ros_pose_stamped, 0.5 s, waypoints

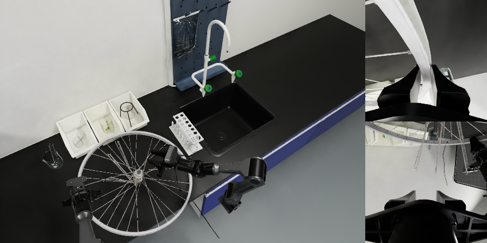R 302 -48 266, 77 64 1, -64 77 3, 41. L 377 304 133, 61 7 -79, 13 97 19, 14. Camera -236 142 1235, 51 -34 -79, -56 -83 0
right_pose: {position: {x: 0.3018, y: -0.0484, z: 0.2662}, orientation: {x: -0.228, y: 0.666, z: 0.250, w: 0.665}}
right_gripper: {position: 0.0411}
left_pose: {position: {x: 0.3772, y: 0.3040, z: 0.1328}, orientation: {x: 0.091, y: 0.942, z: 0.069, w: 0.316}}
left_gripper: {position: 0.0144}

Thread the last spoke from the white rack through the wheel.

right_pose: {position: {x: 0.2914, y: -0.0573, z: 0.2590}, orientation: {x: -0.240, y: 0.664, z: 0.239, w: 0.666}}
right_gripper: {position: 0.0422}
left_pose: {position: {x: 0.3773, y: 0.3038, z: 0.1331}, orientation: {x: 0.092, y: 0.942, z: 0.068, w: 0.316}}
left_gripper: {position: 0.0091}
